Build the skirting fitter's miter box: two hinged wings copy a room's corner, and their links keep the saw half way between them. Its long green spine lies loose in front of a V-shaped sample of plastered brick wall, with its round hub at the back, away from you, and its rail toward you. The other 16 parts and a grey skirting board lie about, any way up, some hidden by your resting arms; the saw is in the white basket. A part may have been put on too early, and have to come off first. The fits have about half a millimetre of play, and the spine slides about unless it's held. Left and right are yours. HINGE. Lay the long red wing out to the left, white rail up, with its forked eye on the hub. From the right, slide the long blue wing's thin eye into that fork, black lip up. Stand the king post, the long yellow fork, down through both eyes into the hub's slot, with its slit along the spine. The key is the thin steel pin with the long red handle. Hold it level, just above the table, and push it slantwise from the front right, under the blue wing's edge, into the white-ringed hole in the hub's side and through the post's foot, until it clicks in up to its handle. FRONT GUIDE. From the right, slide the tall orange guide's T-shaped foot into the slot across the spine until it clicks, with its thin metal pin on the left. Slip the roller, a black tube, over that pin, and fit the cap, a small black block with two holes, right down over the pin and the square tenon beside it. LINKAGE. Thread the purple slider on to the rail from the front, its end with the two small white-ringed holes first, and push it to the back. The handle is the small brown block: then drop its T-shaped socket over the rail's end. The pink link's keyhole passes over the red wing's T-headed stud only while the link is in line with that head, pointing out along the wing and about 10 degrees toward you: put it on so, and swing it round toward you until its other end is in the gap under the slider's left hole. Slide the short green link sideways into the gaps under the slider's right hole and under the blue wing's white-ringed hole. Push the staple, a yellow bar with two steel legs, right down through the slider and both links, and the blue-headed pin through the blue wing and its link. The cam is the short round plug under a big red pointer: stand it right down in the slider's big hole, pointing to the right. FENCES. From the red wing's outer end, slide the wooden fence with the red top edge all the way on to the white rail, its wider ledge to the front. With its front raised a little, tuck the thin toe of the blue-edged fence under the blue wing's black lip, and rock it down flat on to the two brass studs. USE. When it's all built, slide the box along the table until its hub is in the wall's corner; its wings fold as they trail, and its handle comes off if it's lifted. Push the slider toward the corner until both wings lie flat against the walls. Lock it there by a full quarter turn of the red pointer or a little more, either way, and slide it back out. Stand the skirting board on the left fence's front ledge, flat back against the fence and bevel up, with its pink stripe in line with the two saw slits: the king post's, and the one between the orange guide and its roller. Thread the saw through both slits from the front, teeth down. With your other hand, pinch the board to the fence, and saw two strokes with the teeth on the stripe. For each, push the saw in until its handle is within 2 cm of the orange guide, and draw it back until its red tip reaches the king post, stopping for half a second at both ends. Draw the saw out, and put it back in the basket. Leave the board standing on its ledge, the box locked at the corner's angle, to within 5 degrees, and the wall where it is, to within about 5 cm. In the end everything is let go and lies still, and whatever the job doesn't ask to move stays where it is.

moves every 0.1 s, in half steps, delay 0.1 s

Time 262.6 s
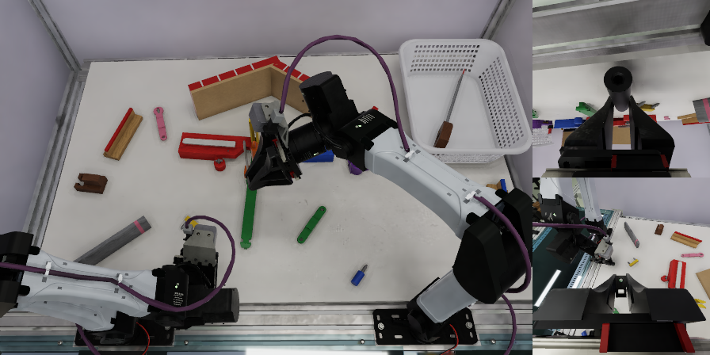C560 R485670348408529473473505596020 L462723325506567574401497511020

L494476518473472492490
L491496518469468488490
L498502516465468483490
L509500517464470477490
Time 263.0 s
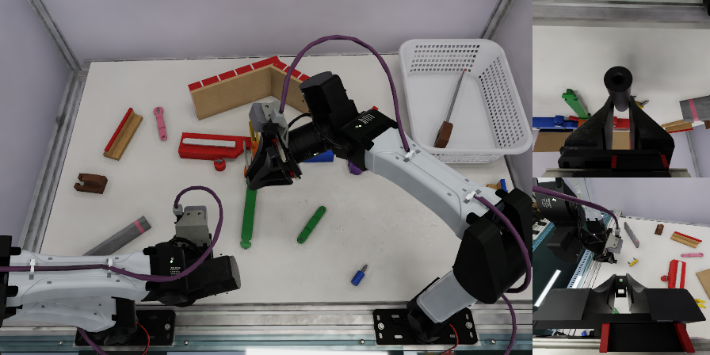C560 R485670348408529473473505596020 L459720329496575566400501493020

L515496519465470473490
L523492526467470467490
L528490529470472464490
L530486536473472459490
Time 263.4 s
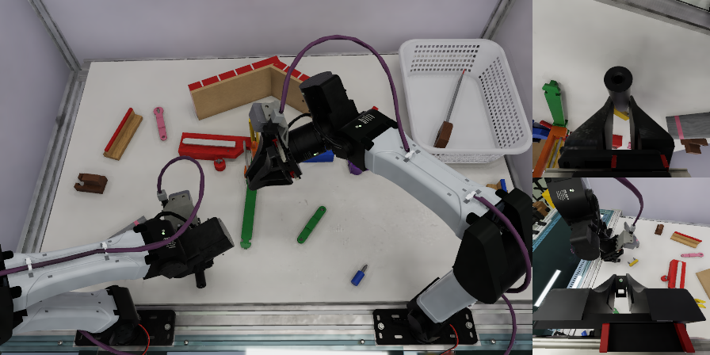C560 R485670348408529473473505596020 L456721332492586551404507472020

L535480543476474456490
L540468549481474453490
L543460556482474451490
L546450561485474451490
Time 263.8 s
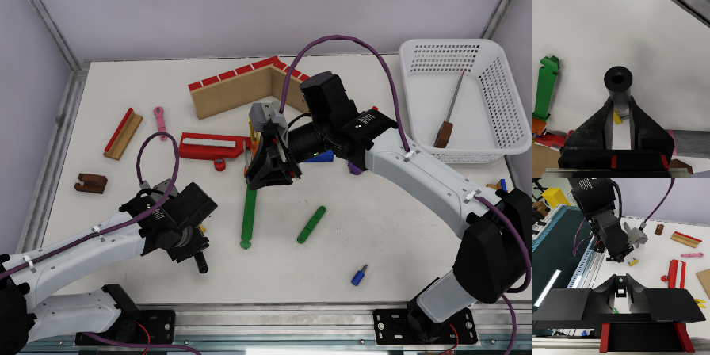C560 R485670348408529473473505596020 L456720337497593537414517452020

L547444567486474449490
L549434571486476449490
L548428572486474449490
R487496490502502497490 L548420572484474449490
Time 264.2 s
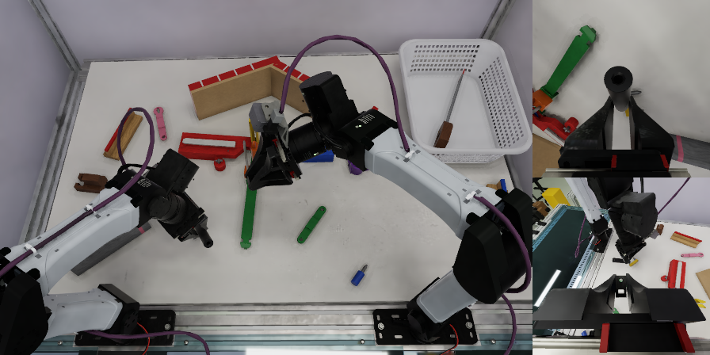C560 R485670348408529473473505596020 L458714347511595529428528436020

R476490482506504495490 L546418568481474453490
R475490480506504495490 L539436548484482462490
R465506470510510497490 L539442541483482467490
R456524469514516498490 L539444535482484468490
